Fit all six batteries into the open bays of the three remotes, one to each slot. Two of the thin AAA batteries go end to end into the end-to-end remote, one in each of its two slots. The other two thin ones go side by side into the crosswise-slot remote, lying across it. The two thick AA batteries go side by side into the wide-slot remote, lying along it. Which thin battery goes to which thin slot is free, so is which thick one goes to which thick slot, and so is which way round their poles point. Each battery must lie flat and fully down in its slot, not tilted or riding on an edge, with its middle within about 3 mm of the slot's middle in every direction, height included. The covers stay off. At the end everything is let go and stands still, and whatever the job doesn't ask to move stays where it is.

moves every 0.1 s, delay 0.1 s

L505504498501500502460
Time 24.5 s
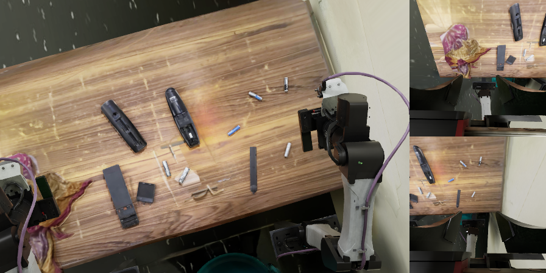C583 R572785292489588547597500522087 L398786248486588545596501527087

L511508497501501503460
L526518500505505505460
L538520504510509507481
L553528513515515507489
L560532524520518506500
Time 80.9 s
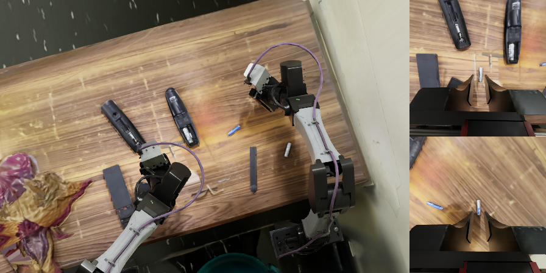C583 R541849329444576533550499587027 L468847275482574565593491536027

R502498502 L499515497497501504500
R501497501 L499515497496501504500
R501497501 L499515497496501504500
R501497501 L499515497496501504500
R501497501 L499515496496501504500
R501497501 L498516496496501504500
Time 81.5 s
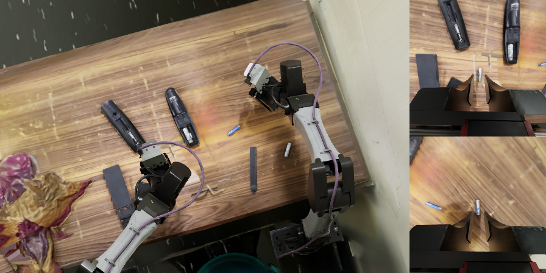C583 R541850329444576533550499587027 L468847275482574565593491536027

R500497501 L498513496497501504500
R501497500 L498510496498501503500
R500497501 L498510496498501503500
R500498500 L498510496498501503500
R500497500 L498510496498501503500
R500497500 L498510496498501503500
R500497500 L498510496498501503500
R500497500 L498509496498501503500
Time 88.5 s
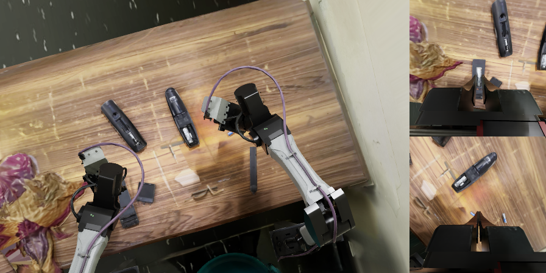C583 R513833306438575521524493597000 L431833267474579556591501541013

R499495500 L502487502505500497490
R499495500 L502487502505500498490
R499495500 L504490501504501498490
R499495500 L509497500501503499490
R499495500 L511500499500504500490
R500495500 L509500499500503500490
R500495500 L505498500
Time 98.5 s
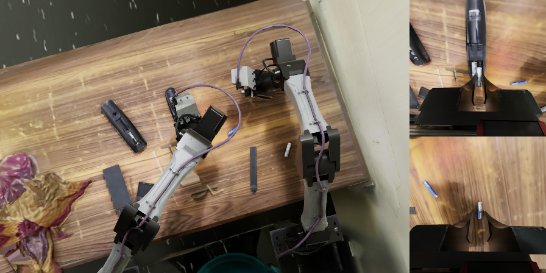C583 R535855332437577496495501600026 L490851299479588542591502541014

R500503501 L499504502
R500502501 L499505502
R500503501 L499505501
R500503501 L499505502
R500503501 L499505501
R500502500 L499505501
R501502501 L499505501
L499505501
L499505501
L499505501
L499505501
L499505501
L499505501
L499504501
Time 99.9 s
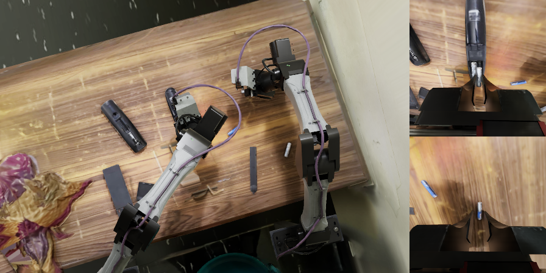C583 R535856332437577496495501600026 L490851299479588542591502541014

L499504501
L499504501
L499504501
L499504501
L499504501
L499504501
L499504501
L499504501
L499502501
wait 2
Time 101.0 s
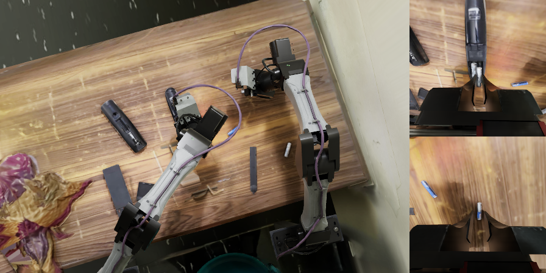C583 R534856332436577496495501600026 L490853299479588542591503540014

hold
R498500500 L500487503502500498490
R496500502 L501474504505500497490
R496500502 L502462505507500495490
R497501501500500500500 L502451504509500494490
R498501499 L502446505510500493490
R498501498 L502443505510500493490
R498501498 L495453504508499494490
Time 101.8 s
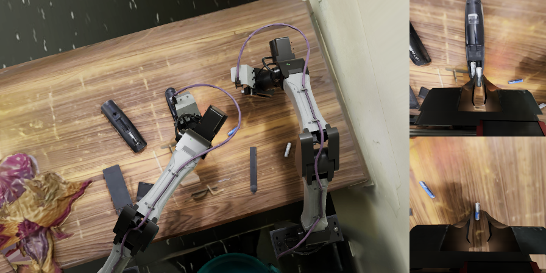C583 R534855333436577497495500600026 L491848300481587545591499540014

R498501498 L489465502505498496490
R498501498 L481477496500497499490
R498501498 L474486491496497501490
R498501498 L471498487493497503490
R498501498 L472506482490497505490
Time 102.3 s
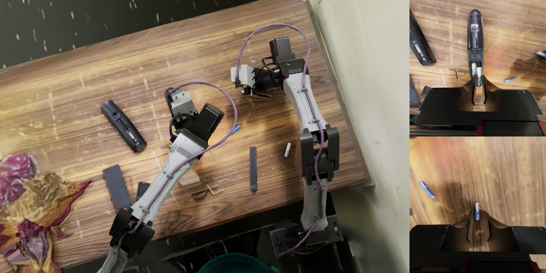C583 R534855333436577497495500600027 L488844302481587546591497542014

R498501498 L481504484491498504490
R498501498 L488503487493499503490
L495502490495500502490
L499501491496501501490
L503501493497501500490
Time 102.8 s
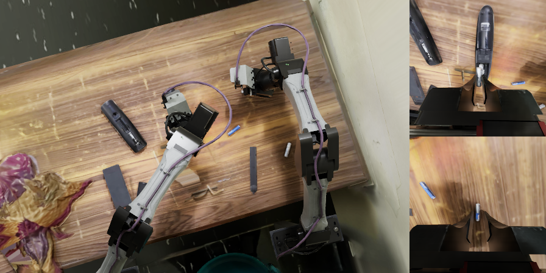C583 R533855333436577496494500600027 L485846300478588542590501544014

L504503495497502500490
L506502501500501498490
L508501504502501497490
L507501503
L506501502
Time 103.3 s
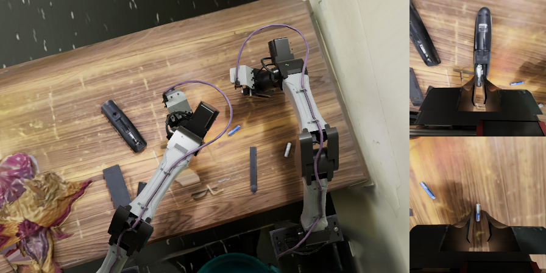C583 R533856333436577496494500600027 L485846301479588543590500543014

L504501499
L504502498
L504502498
L503502497
L503502497
L503502497
L503502497
L503502497
L503502497
L503502497
L503502497
L503502497
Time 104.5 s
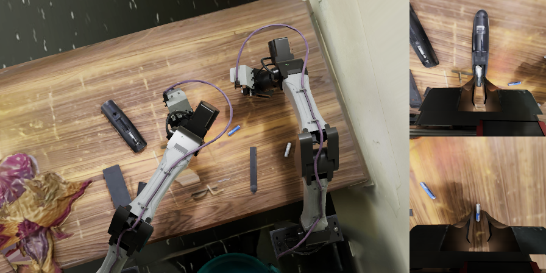C583 R533856333436577496494501600027 L486846302480587544590498543014

L502502497
L501502498
L500502498
L499502498
L499502498
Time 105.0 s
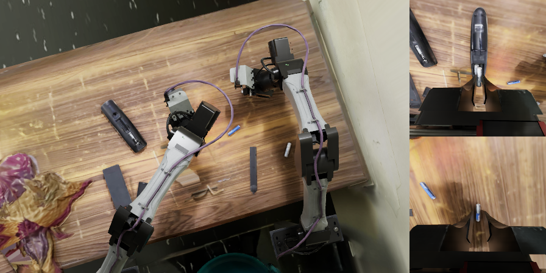C583 R533856333436577496494501600027 L487846302481588544590498543014

L499502498
L499502498
L499502498
L498502498
L498502498
L499501499
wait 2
L501503500
L503507500499501501490
L505508500
L506508500
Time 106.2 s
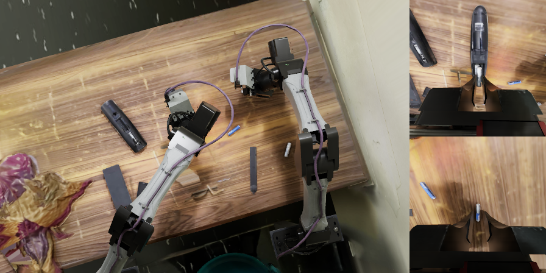C583 R533856333436577496494501600027 L487847301481588543591499542014

L505506502
L504503503500500500490
L502501504
L502501504
L501499502
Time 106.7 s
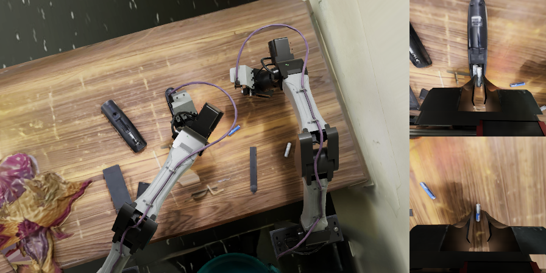C583 R533856333436577496494501600027 L489851301480589542591500541014

L501497502
L501496503
L501496503
L500497502
L500498501
L500497501
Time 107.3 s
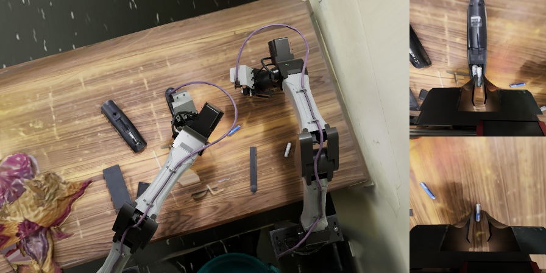C583 R533856333436577496494501600027 L489851301481589542591500541014

L500497501
L500498501
L500498501
L500498501
L500497501
L500497501
L500498501
L500498501
L500497501
L500497501
L500497501
L500498501
L500498501
L500498501
L500498501
L500497501
L500498501
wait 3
L500501499
L501501499
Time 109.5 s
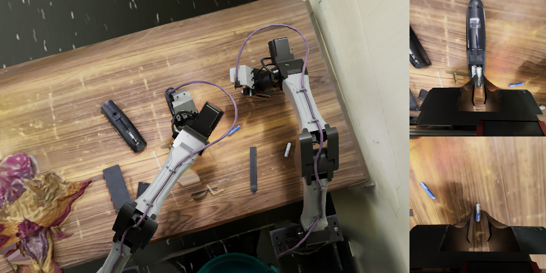C583 R533856333436577496494501600027 L489851302481588543591499541014

L500503499
L500505499
L499506498
L499507498
L499506498
L499506498
L499506498
L499506498
L499506498
L499506498
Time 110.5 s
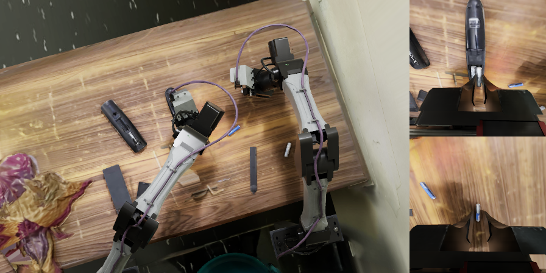C583 R533856333436577496494501600027 L489851302481588543591500541014

L500504499
hold
hold
hold
R500500500500500500474 L500500500500500500514
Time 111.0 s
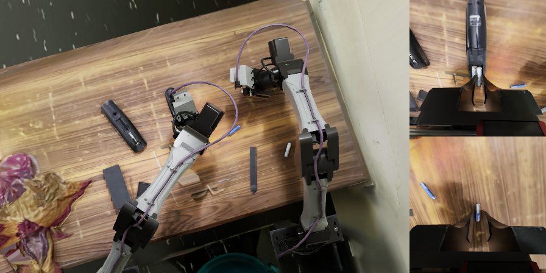C583 R533856333436577496494501600027 L489852301480589542591501541014

R500500500500500500474 L500500500500500500505
R500500499499500500488
R501500498499500500492
R501500498499500500492 L501485501503500498500
R501500498499500500492 L502471503505500496500
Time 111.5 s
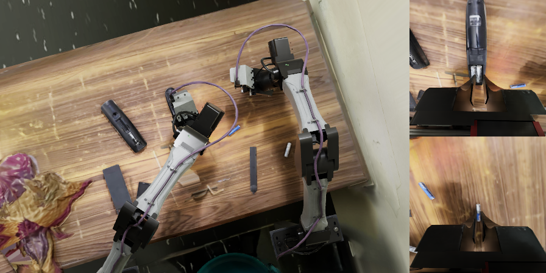C583 R533856333436577497494500600010 L489852301480589542591501541019

R500487501502500500492 L503456504508500495500
R500473503506500501492 L503440505511500493500
R499456505510500502492 L502435503512500492500
R499439508514500502492 L500434501511500493500
R498434508516500503492 L486444495507501495509
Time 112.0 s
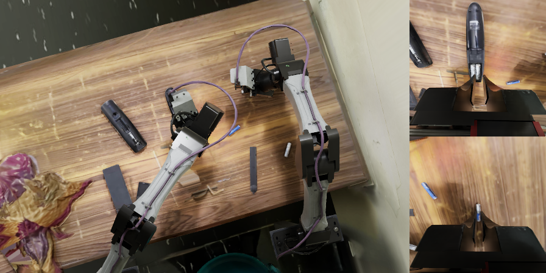C583 R533853333435576498494498600010 L490846302483587546591496541019

R499439504514500502492 L473456490503502498509
R492454492509500501492 L450462480499504500506
R485466482504499499492 L436460478497506500500
R470474467501497497492 L419455472498507500500
R460474458500497496492 L414453469499509499500
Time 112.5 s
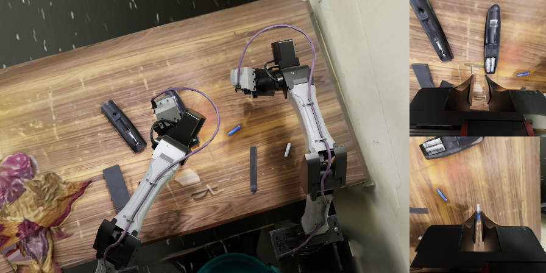C583 R530838330434575504493488599010 L475838294483589541592499540027

R450473446500496494492 L409458460500510499500
R444471441501496494492 L409463457501510498500
R437472436503495494492 L406472455503508498500
R433475432503496494492 L406477455504507499500
R429482431503496493492 L410484457505505499500
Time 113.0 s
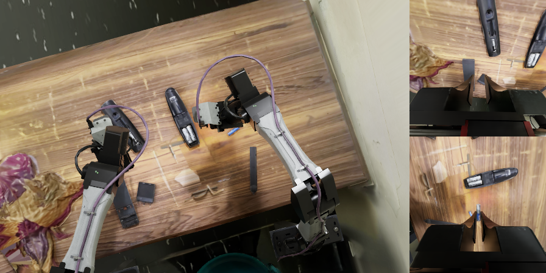C583 R506833301440579490479496598010 L435830275483592535592502539027

R425488432503497494492 L416489460505503500500
R424496434504498494492 L426493466505502500500
R421500437504500496492 L434495470505502501500
R421505443505502497492 L451494479506503501500
R423512447504504498492 L463492484506504502500
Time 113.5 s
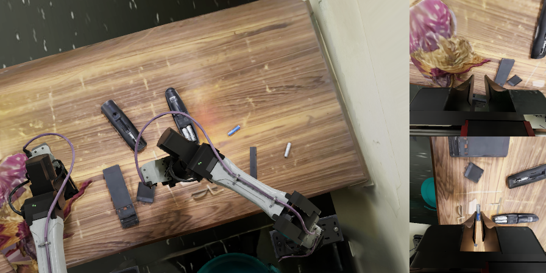C583 R476832265451585479463501593010 L400831258481593531588502548027

R431513454505506499492 L481489495507506502500
R435511459505507501492 L492487501507507502500
R444509470505508503492 L499487506506506501500
R451508478505508504492 L501489508505505501500
R464507492505507503492 L501489508505504501500
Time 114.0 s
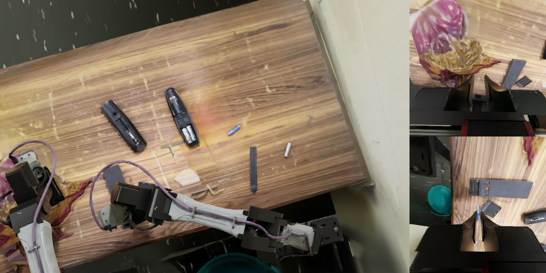C583 R453841240456587478461503592010 L393832255482593532589502546027

R472506501505506503492 L499489507505504501500
R478504506504504503492 L499489507505504501500
R481504507504503503492 L499489507505503501500
R482503506504502504492 L499489507505503501500
R483503504504501503492 L499489507505503501500
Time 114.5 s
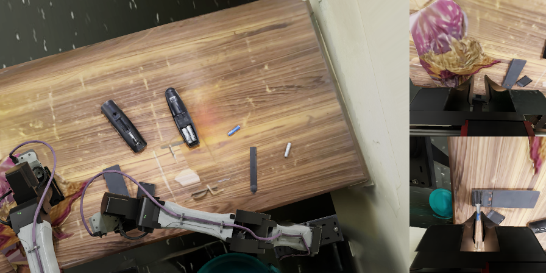C583 R448846236458588480464504593009 L393832255482593532589502545027

R483502504505501504492 L499489507505503501500
R483501505505501504492 L499489507505503501500
R485498506505502504492 L499489507505503501500
R485497507504502504492 L499489506505502501500
R485496508504502505492 L499489505505501501500
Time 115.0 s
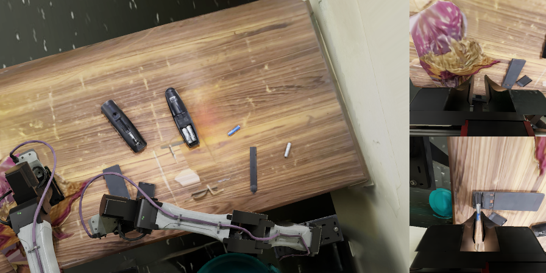C583 R447848235459589480463504593009 L394832256483593533590501544027

R485496508504502505492 L499491504504501501500
R485496508504502505492 L499491502503500501500
R486496508504502504492 L499492502
R486497507504502504492 L499492502
R486497508504502504492 L499492501
R486497508504501504492 L499492501
R486497508505501504492 L499492501
R486496507505501504492 L499492501
R486496508505501504492 L499492501
R486496507505501504492 L499493501
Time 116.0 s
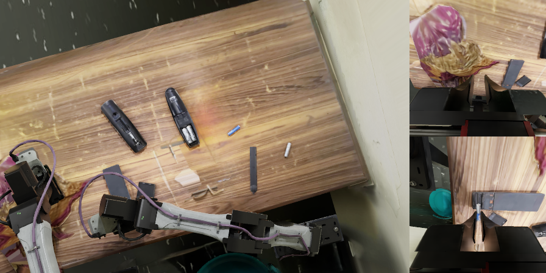C583 R447848235459589480463504593009 L394831257483592535590501543027

R486496508504501504492 L499494500
R486496508504501504492 L499495500
R487496507504501504492 L500496500
R487496507504501504492 L500497500
R487496507504501504492 L500497500
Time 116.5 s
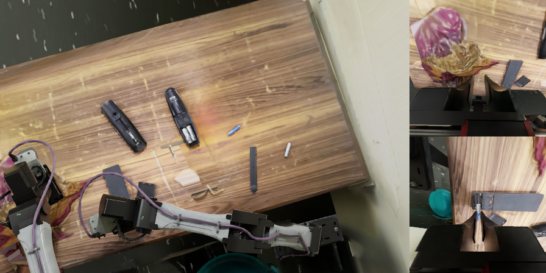C583 R447848235458589480463504593009 L393830257482592536590501543027

R487496507504501504492 L500498499
R487496507504501504492 L500498499
R487496507504501504492 L500498499
R489496507504501504492 L500498499
R492498505503501503492 L500498499
R495499503502501502492 L500498499
R496499502 L500498499
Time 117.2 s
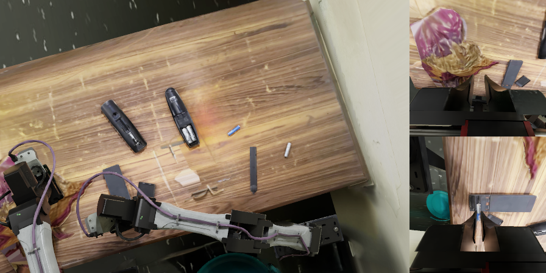C583 R444847237456588482464501593009 L393830257482592536590501543027

R497499502 L500498499
R497499501
R497499501
R497499501
R497499501
R496501498501499501492
R494503494500499500492
R493507492
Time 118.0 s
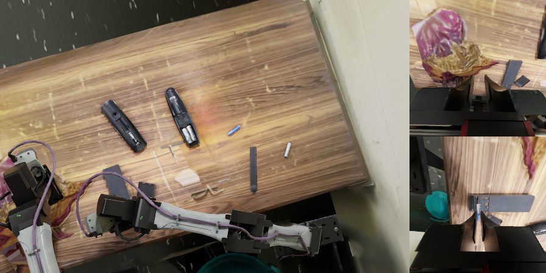C583 R444847237455588483464500593009 L393829257482591537590501543027

R494511492500498499492
R498514495499499498492
R498514499499500498492
R499511500500500498492
R498508500
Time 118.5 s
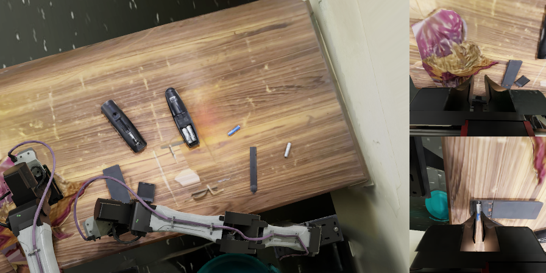C583 R442852235458589482463501593009 L393829257482591537590501543027

R499504501
R499502500
hold
hold
hold
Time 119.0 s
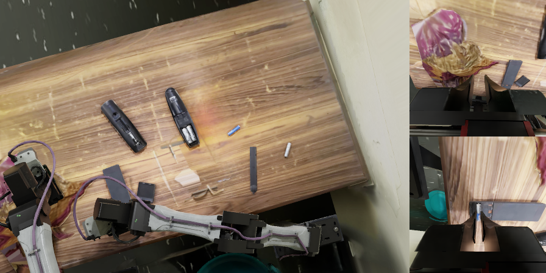C583 R442854235458589482463501593009 L393829257482591537590501543027

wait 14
R500501500500500500514
R500500500500500500507
R500500500500500500505
hold
R498485500501500503500
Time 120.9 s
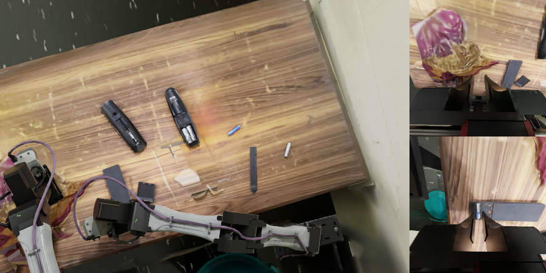C583 R442854235458589482463501593016 L393829257482591537590500543027

R496470501501500506500
R495453501501500510500
R494436501502500514500
R496431501502500514500
R498432501502500514500
R511445507501505510511 L508500501500504500500
R524460513501509505511 L516500502501507500500
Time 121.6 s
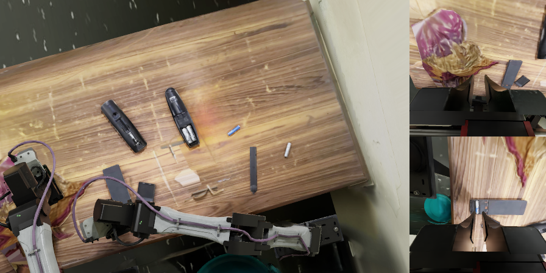C583 R441842235450585483463497593018 L393829257482591537590500543027

R544468524500517501507 L536505508501515499500
R553467532500523501500 L552512513499522499500
R569464542501531503500 L570515525500530498500
R577461547502537506500 L579514534501535499500
R588463548502543509500 L590514544503538499500
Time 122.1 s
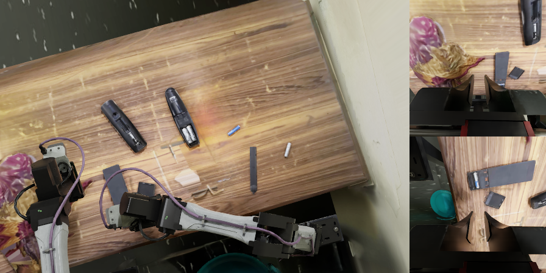C583 R464839242455589493484499599027 L412830261493591540598499520027

R592467550503548512500 L597515550504540499500
R599474552505555516500 L604512555507540498500
R603479554506559519500 L609510558509539497500
R605486554509564523500 L612511557511536496500
R604491555511568526500 L613513556511534495500
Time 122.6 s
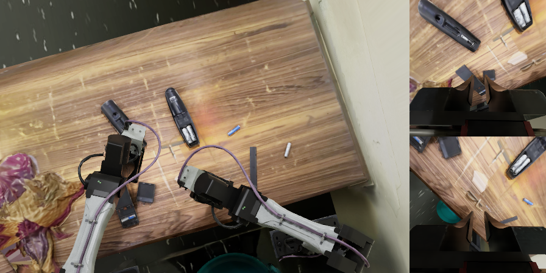C583 R508835259454585526547498588027 L454835276517590539594497467027

R602498551513570526500 L610514552513531494500
R599501549515571525500 L607514551514528493500
R591503545514567521500 L598513546514524492500
R585504541513564517500 L593513544514521492500
R570502537509554512500 L579514537513518492500
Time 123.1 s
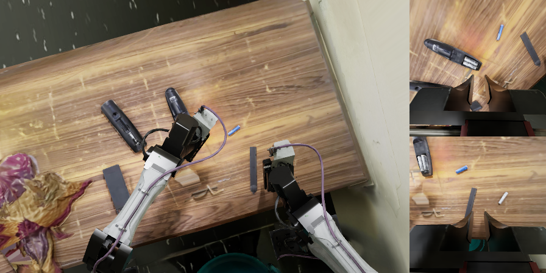C583 R551841275481570569598509517027 L496839293538583540576497435027

R559501533505546508500 L569515532512515493500
R538499527503532504500 L551517524509511495500
R524499522501521502500 L538517519507509496500
R507493520502511501500 L526519513504506498500
R499487520504505500500 L520520511503505499500
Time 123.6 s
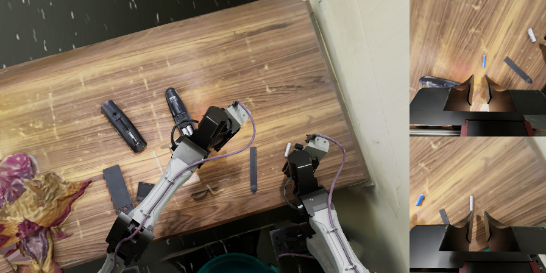C583 R569850282513575565595510469027 L516842301549577542566499425027

R495488519503502500500 L518522509502504499500
R495491516502501499500 L517524506502504500500
R494492514501500499500 L517524505501504500500
R495492514502500499500 L518522506502504499500
R497490513503501499500 L516519507502504499500
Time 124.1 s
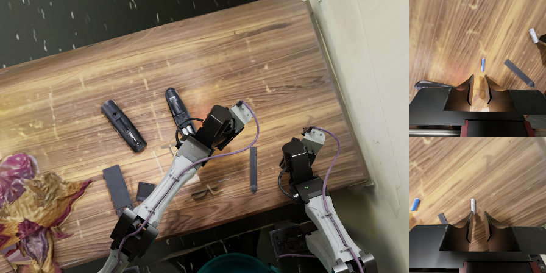C583 R568852284515579560594506468027 L518845302549577540564499424027

R497489513504501500500 L514518507502504499500
R498487512505501500500 L513516507502504499500
R499485512506501500500 L512515506502503499500
R499485511506501500500 L511515505502503499500
R500485511506501500500 L511515505502503499500
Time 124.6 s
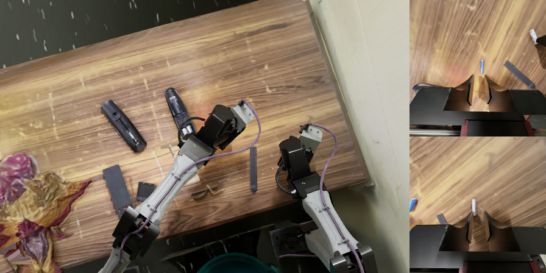C583 R567853285515580557595504468027 L519847302549577540564499423027

R500485511506502500500 L511515505502503499500
R500485511506502500500 L511515505502503499500
R500485511506502500500 L511515505502503499500
R500485510506501501500 L511515505502503499500
R500486510506501501500 L510513504502503500500
R501487509506501500500 L507507503
R501488508505501500500 L504499503
R501488508505501500500 L503495504
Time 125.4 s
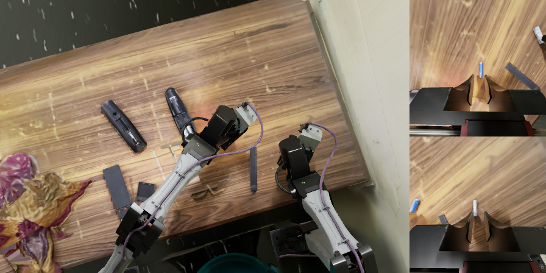C583 R567853285516580558595505468027 L521852302550578539562499422027

R501488507505501501500 L502495504
R501489507505501501500 L501496504
R501489507505501501500 L501497503
R501489507505501501500 L501497503
R501489507505501501500 L501497503
R501489507505501500500 L501498503
R500489506504501500500 L501498502
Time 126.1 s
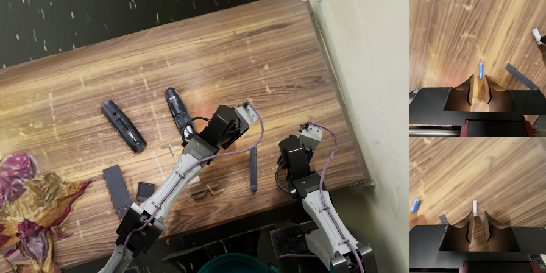C583 R567852286516579559595505468027 L522851303550577539562500421027

R500491505504501500500 L500499502
R501493504 L500499502
R501495503 L500499502
R501495503 L500499502
R501495503
R501495502 L500499502
R498499503500500500500 L504501500
R496503503498499499500 L507503499500501500500
R495506505496499499500 L509507498
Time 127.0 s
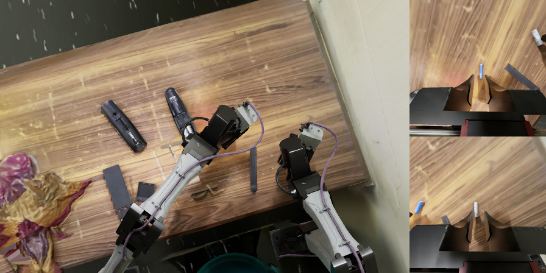C583 R567851287516578560595506468027 L522850303551576540561500421027

R494509505495499498500 L509511497499502501500
R496510504495499498500 L506514497
R497510503495499498500 L503515498498501501500
R498508502495500498500 L500513499
R498507502496500499500 L500510499498500501500
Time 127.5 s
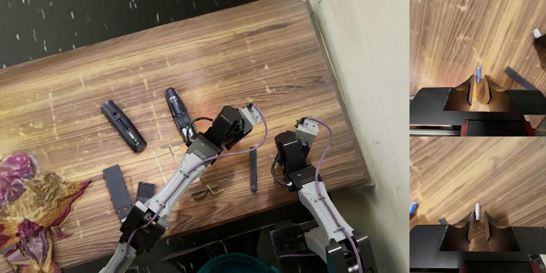C583 R565855288517582555595501469027 L525854303551577538560500420027

R499504501 L500507500
R499504500 L500506500
R499503500 L499505498
R499503500 L499504498
R499502499 L499504498
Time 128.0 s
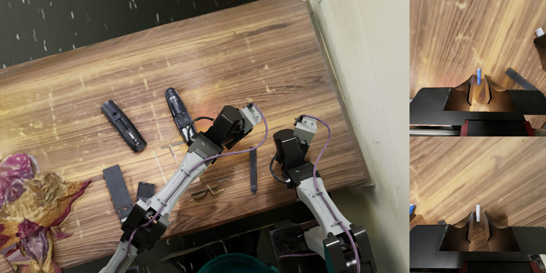C583 R565856288518583553595500469027 L525856303551577538560500420027

R499502499 L499503498
R500502499 L499504498
R500502499 L499504498
R499502499 L499504498
R500502499 L499504498
R499502499 L499504498
R499502499 L499503498
R499502499 L499502498
R500502499 L499501498
R500502499
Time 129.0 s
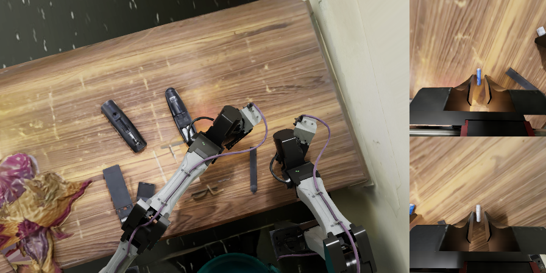C583 R565856289518583553595500469027 L525857303551578537560500420027

L499501498
R499502499
R499502499
hold
L499501498
R500502499
R500502499
R500502498
R500502498
R500502498
R500502498
R500502498
R500501499499500500474 L500501499500500500473
R500501500500500500474 L500501500500500500473
R499500499500500500488 L500501500500500500488
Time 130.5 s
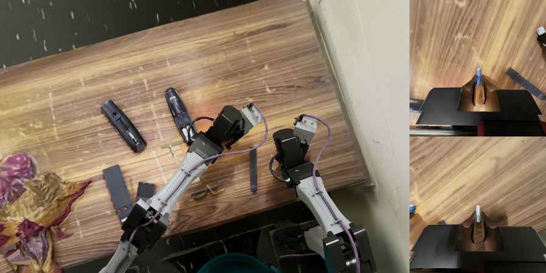C583 R565856289518583553595499468011 L525857303551578537560500420011

R499500499500500500492 L500501500500500500491
R499501499500500500492 L500500500500500500491
R500501499500500500492 L500501500500500500491
R499492502503500502492 L502481502503500498491
R498483505507500503492 L503462504506500496491
R497468509513500505492 L504441505509500493491
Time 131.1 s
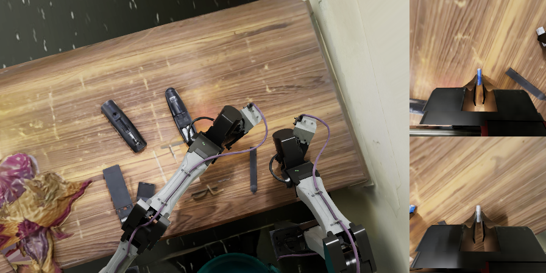C583 R565856289518583553595500468009 L525857303551578537560500420009

R495454512519500507492 L504420506512500491491
R496449511521500508492 L500416507513498491491
R497451508520500507492 L496422507512495493491
R501463501514500505492 L475446503504488497491
R505474495508501503492 L454467501497480502491
